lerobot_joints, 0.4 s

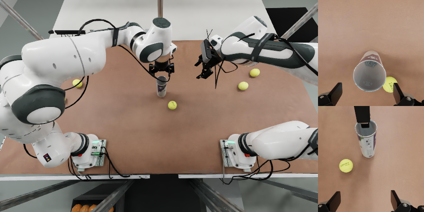R joints 23 -14 6 -138 35 133 -84, 411 -210 294, 0 45 -89, 100 1 0, 89. L joints -52 21 -1 -94 1 115 -54, 404 6 266, 1 -1 -100, 2 -100 1, 89. Camera -52 15 936, 35 1 -94, 0 -100 -1
{"right_j1.pos": 22.7, "right_j2.pos": -13.8, "right_j3.pos": 6.1, "right_j4.pos": -137.6, "right_j5.pos": 34.8, "right_j6.pos": 132.6, "right_j7.pos": -83.8, "right_grip.pos": 100, "left_j1.pos": -52.2, "left_j2.pos": 20.8, "left_j3.pos": -1.0, "left_j4.pos": -94.2, "left_j5.pos": 1.0, "left_j6.pos": 114.9, "left_j7.pos": -54.3, "left_grip.pos": 100}

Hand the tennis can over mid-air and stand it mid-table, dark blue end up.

{"right_j1.pos": 22.7, "right_j2.pos": -13.8, "right_j3.pos": 6.1, "right_j4.pos": -137.6, "right_j5.pos": 34.8, "right_j6.pos": 132.6, "right_j7.pos": -83.8, "right_grip.pos": 100, "left_j1.pos": -51.8, "left_j2.pos": 21.8, "left_j3.pos": -1.4, "left_j4.pos": -92.5, "left_j5.pos": 1.1, "left_j6.pos": 113.9, "left_j7.pos": -54.4, "left_grip.pos": 100}
